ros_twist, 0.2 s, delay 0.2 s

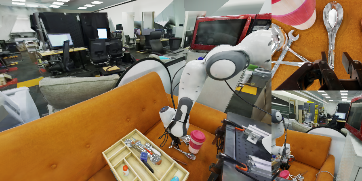R 403 3 121, -39 -11 -92, -5 99 -10, 33. Camera 324 594 907, 55 -68 -50, -79 -61 -3

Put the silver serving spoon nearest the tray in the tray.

twist: {linear: {x: -0.015, y: -0.006, z: -0.034}, angular: {x: 0.00, y: 0.00, z: 0.00}}
gripper: {position: 0.033}
